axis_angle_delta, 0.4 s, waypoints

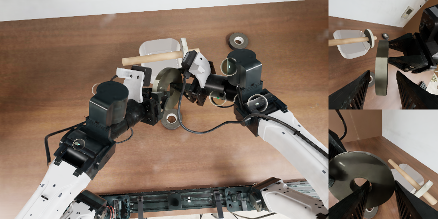R 333 -18 230, 45 81 -38, 87 -49 -1, 45. L 283 35 250, 59 -63 -51, -43 -78 46, 48. Camera 60 30 791, 31 -1 -95, -7 -100 -1

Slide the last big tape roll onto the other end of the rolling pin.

right position: 0.0 0.0 0.0; rotation: -0.67 -0.09 0.74 0.3; gripper: 0.0
left position: 0.0 -0.1 -0.6; rotation: -0.09 0.92 0.38 1.8; gripper: 4.3
